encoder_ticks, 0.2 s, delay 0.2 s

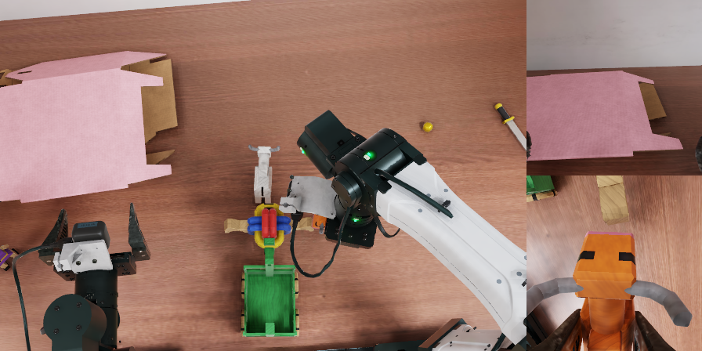R joints 32 87 70 -75 0 -41, 211 -110 159, -3 -1 -100, 96 -28 -2, 30. L joints 5 2 1 -5 2 4, 243 265 191, 99 6 -11, 5 -100 -7, 96. Camera 38 20 909, 33 -1 -94, -7 -100 -1
2412,3033,2847,1198,2045,1583,30,2106,2068,2064,1986,2068,2096,96

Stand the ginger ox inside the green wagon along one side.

2463,2964,2832,1172,2030,1362,0,2106,2068,2064,1985,2068,2096,96
